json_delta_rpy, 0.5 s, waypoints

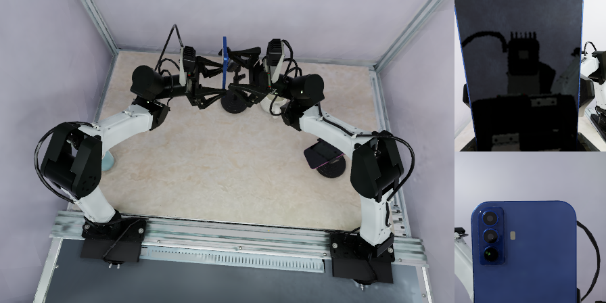R 370 47 383, -6 91 40, 100 7 -2, 91. L 369 75 345, 7 -98 21, -100 -7 3, 72. Camera -39 38 883, 36 2 -93, 7 -100 1

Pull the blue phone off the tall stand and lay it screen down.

{"right": {"position": {"x": -0.7, "y": 24.0, "z": 9.3}, "rotation": {"roll": 0.1, "pitch": 0.2, "yaw": -0.1}, "grip": 1.00}, "left": {"position": {"x": -0.2, "y": 0.0, "z": 0.0}, "grip": 0.34}}
